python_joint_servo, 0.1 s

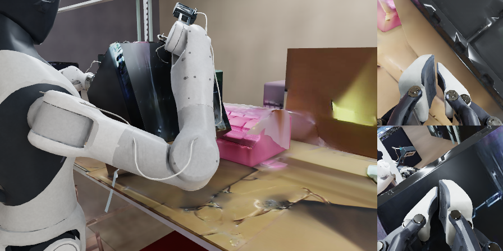R joints -27 -39 69 -115 19 16 54, 433 -105 464, 53 85 -2, 78 -50 -39, 0. L joints 74 -28 -89 -102 -23 -22 -55, 464 244 288, 49 -85 -21, -70 -52 49, 0. Camera -253 -881 451, 68 69 -24, 71 -70 -1
right.servo_j([-0.470, -0.687, 1.202, -1.999, 0.325, 0.284, 0.939])
right.gripper.move(0.000)
left.servo_j([1.291, -0.493, -1.558, -1.788, -0.402, -0.378, -0.953])
left.gripper.move(0.000)

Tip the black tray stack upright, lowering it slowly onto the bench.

right.servo_j([-0.561, -0.646, 1.261, -2.026, 0.365, 0.245, 0.914])
left.servo_j([1.414, -0.570, -1.524, -1.775, -0.341, -0.424, -0.897])
